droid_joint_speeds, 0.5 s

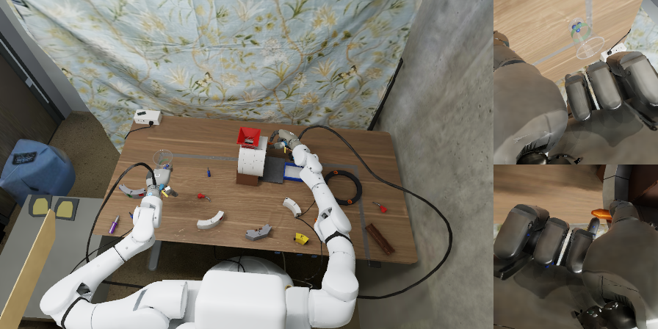R joints -3 -18 -50 -44 -13 -4 12, 801 -77 120, 11 54 -84, -98 22 2, 23, tips -35 -155 233, -32 -187 233, -9 -152 134, 12 -153 130, 32 -157 124. L joints 93 74 -16 -139 30 45 -14, 497 356 191, 24 10 -97, 90 36 26, 95, tips -66 118 226, -70 232 225, -23 155 128, -2 156 126, 18 164 119. Camera -106 5 1329, 54 2 -84, 6 -100 1

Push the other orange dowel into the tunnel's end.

[-0.02, -0.09, 0.03, -0.06, 0.01, 0.03, 0.04, 0.68, -0.003, 0.005, 0.002, -0.002, -0.006, 0.002, 0.000, 0.000, 0.000, 0.000, 0.000, 0.000, 0.000, 0.000, 0.000, 0.00, 0.00, 0.00, 0.00, 0.00, 0.00, 0.00, 0.00, 0.000, 0.000, 0.000, 0.000, 0.000, 0.000, 0.000, 0.000, 0.000, 0.000, 0.000, 0.000, 0.000, 0.000, 0.000]
